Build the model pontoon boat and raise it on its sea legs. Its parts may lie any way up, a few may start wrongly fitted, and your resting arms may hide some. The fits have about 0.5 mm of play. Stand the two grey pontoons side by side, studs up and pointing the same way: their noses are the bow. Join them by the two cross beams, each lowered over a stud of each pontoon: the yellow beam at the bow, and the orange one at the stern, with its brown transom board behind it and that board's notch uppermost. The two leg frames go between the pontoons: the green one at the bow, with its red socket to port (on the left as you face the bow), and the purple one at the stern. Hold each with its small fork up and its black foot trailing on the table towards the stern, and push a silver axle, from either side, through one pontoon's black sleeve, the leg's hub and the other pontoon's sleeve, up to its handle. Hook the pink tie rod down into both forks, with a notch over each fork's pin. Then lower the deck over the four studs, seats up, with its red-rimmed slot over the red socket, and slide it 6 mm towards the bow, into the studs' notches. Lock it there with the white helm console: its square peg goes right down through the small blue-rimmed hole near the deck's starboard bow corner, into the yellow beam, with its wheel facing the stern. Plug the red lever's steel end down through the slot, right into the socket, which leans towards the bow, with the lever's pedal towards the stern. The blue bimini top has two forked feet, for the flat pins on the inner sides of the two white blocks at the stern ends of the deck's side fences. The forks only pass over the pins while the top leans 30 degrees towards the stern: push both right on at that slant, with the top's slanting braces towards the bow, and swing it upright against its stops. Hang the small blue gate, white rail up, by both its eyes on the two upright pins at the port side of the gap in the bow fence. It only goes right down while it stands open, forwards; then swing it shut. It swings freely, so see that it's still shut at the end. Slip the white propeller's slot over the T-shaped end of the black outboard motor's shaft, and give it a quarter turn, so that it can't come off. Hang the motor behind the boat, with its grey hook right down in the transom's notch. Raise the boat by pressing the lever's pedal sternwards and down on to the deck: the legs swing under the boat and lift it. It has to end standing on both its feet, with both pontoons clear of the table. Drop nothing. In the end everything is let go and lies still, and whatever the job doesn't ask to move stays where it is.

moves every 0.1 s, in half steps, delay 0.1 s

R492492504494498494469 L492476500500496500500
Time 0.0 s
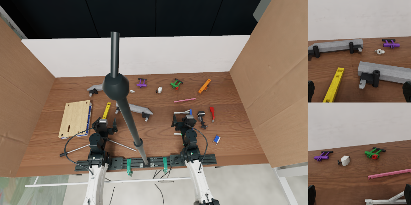C558 R543703354490506599599513509096 L428707349503512599600502497096

R484486505491496488469 L484450497500492500500
R480476509487494481486 L480424497502490500500
R484466509489496479500 L476404495506488500500
R481468513487494475500 L472402495506486500500
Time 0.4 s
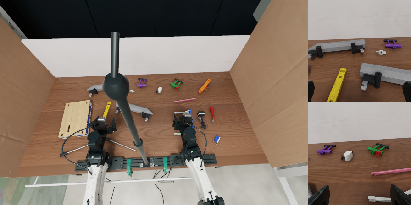C558 R539703355487513598599509512065 L426701349501515599600502499096

R475472517485494475500 L470402495504486500500
R473472519485492473500 L470398493504486500500
R483478515491496480500 L480422495506490500500
R475476523491494476500 L462440490506484502500
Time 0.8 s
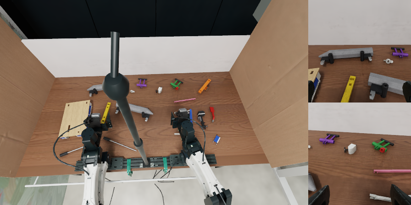C558 R535700357483525595598498518065 L422688348494515599600502506096

R459476530486490467500 L441458485504474502500
R448482536484486465500 L425478482504466502500
R450486536486488467500 L429498485504468502500
R461490528489490473500 L443510487504474500500
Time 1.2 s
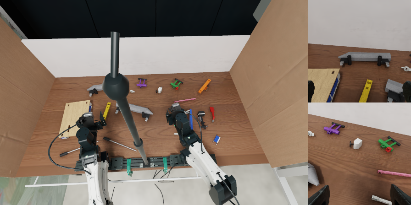C558 R527698361480537591595486527065 L410684346476514596597502524096

R452490532491488470500 L457530514498488510500
R440492537492484466500 L466544538489502517500
R455492530495488472500 L478544537485508515500
R453498528495488472500 L492550546481518519469
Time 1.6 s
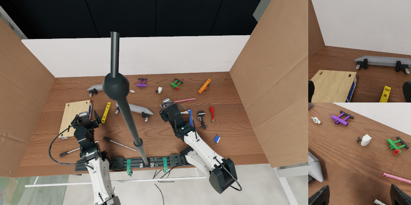C558 R516700367478550584588473539065 L401688349466514593594508533096

R445500527495488470500 L503536554483526525469
R447494527497488474500 L508534548483524523485
R445506525497488472500 L508540550481526523500
R439506525497486470500 L507530552485528527500
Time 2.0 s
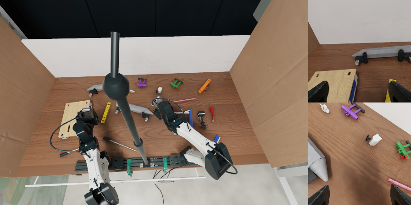C558 R508702370479556580581464547065 L400692356473517595595519524065

R441508525497488472500 L508532548485526525500
R441516521497486470500 L508524550487526527500
R437518521499486470500 L505512554489528529500
R437518519499486472500 L505502552493528528500
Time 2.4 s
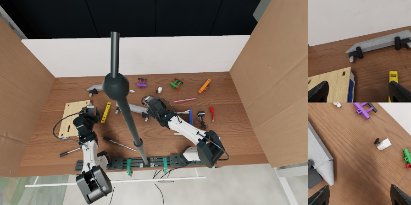C558 R498706372480563576571455555065 L400701364482526595595530510065

R437524515499486470500 L505496556495528530500
R433528513499484470500 L505494558495530530500
R433530511501484472500 L503496558495528530500
R435536509501484470500 L503496558495528530500
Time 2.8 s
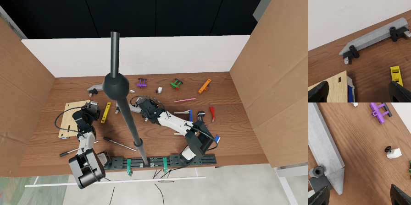C558 R486712374483568572557448563065 L399707373490533594591540496065

R436538505501484470500 L503496560495528530500
R434540505501484470500 L505496560495528530500
R436544501501484470500 L509500561495530528500
R436546499503482470500 L509504561493530528500
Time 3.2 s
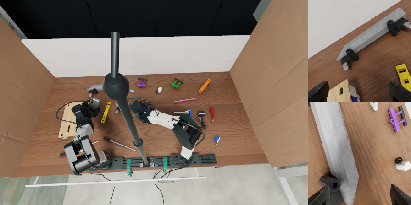C558 R475720374486572568542442570065 L398710381496538592585551483065

R436550495503482470500 L509506561493530528500
R447556511503486474500 L509506563493530528500
R457562528503488478500 L507506564493532528500
R466564538503492482500 L507506562495530528500
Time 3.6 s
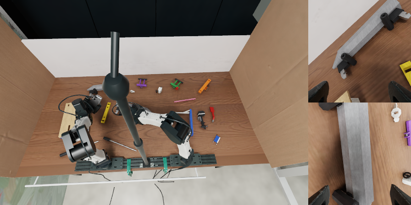C558 R465729373489574566527438574065 L397715389502546589575558468065

R479540529505494488500 L507510570492534532500
R489518517504498492500 L508516578488536533500
R495498514 L504520586488540537500
R495496514 L502520588490540540500
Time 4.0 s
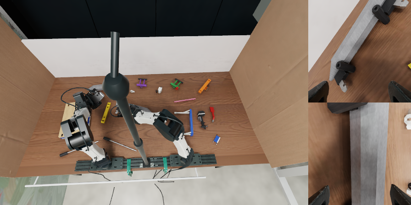C558 R462736375490575565521437575065 L396720400508556582561562451065

R497500512 L502520588490540540500
R500502510 L502522588488540541500
R500502510 L498522590490540542500
R500502510 L496520584492536540500
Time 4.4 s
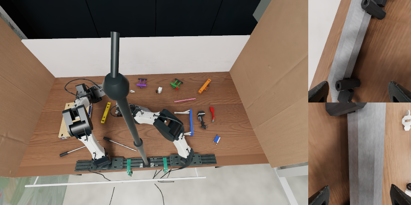C558 R461735376490575566521437575065 L396727412514567573539564434065

R500504510 L497514564497528530500
R500502510 L501514552499520522500
R500502510 L506516544499514516500
R500502510 L508520540499512512500
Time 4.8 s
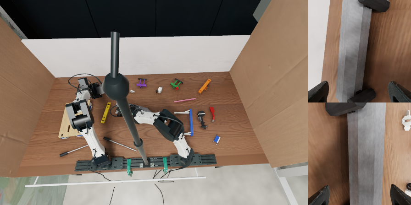C558 R461735376490575566521437575065 L395731422513572568521565427065

R500504510 L510520535500510508500
R500502510 L509516530500508506500
R500504508 L507510528500506504500
R500502508 L509508526500506504500
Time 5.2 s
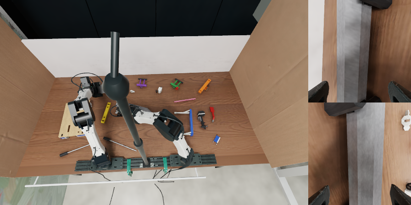C558 R461735376490574566521436574065 L395734426513574566516565425065

R500504508 L509508524500506504500
R500504506 L509510524
R500504506 L509510522
R500504506 L509508518
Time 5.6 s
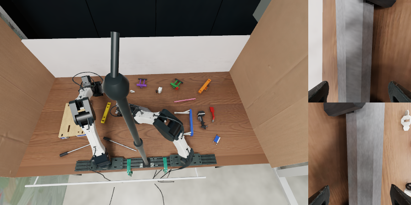C558 R461735376490574566521436574065 L395736428513574566514564425065

R500504506 L509504514
R500504506 L509500512
R500502506 L509498512
R500500504 L509498512
